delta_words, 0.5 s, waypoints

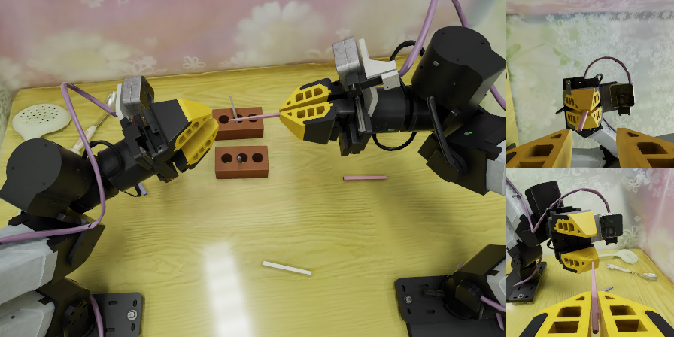R 52 369 253, -100 5 -2, -2 0 100, 4. L -52 378 247, 87 -19 45, -18 -98 -8, 30. Camera 634, 2 90 43, 100 -2 0

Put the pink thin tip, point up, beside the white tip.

R up 9 near 1 tipaway 2 tipleft 1 close 4 L tipaway 0 open 1
